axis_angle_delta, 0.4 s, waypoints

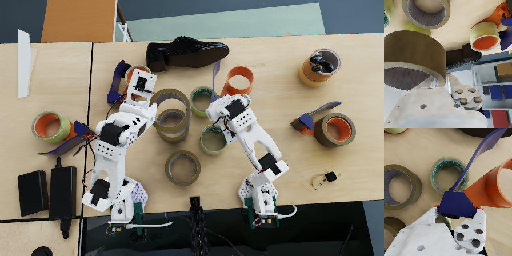R 215 -73 122, 32 13 -94, 45 -89 3, 53. L 207 101 201, 62 -29 -73, 41 91 -2, 7. Camera 6 14 696, 26 -3 -96, -5 -100 2

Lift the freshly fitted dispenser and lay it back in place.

right position: -4.9 3.2 0.4; rotation: -0.08 0.04 1.00 16.0; gripper: 1.1
left position: 0.0 -0.9 0.2; rotation: -0.28 -0.51 -0.81 1.5; gripper: 0.0
